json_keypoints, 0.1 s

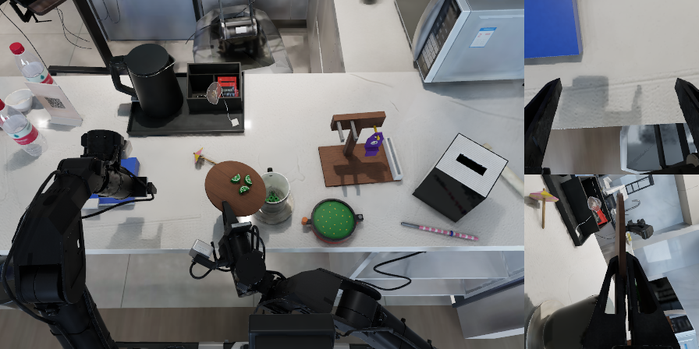R 336 114 154, 95 32 3, 9 -35 93, 4. L 393 340 118, 33 -4 -94, 0 -100 4, 86. Camera 2 28 918, 48 1 -88, 1 -100 0
{"right": {"points": [222.2, 75.8, 149.8, 334.7, 118.5, 142.4, 336.8, 110.1, 164.7]}, "left": {"points": [354.0, 344.4, 231.5, 393.2, 287.3, 120.2, 393.5, 392.8, 116.3]}}

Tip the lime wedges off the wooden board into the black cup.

{"right": {"points": [225.4, 71.8, 153.3, 338.1, 113.9, 148.2, 340.0, 106.2, 166.5]}, "left": {"points": [353.9, 344.4, 231.8, 393.2, 287.5, 120.5, 393.5, 392.7, 116.6]}}
